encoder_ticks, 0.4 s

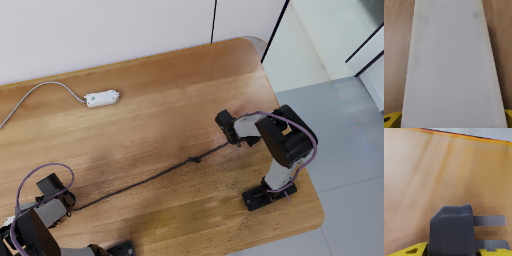R joints 12 103 37 -29 54 97, 241 -397 21, 11 -81 -58, -99 -14 0, 27. L joints 14 98 28 4 -51 -60, 230 499 21, 6 81 -58, 100 -8 -1, 58. Camera 8 -5 942, 34 -13 -93, -36 -93 0
2181,3223,2471,1714,2667,3148,27,2208,3168,2367,2096,1471,1371,58

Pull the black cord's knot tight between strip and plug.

2183,3223,2471,1714,2667,3148,50,2207,3170,2374,2079,1468,1362,85
